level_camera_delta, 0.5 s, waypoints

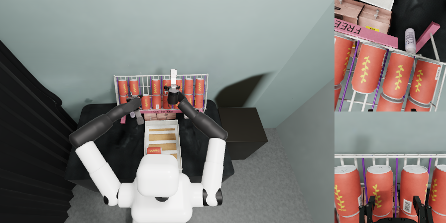R 34 925 806, -1 58 82, 100 1 1, 72. L -224 969 743, -12 70 71, -95 11 -28, 72. Camera 1324, 0 84 54, 100 0 0

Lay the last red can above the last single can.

R569491482499500500501 L545583379473445471501
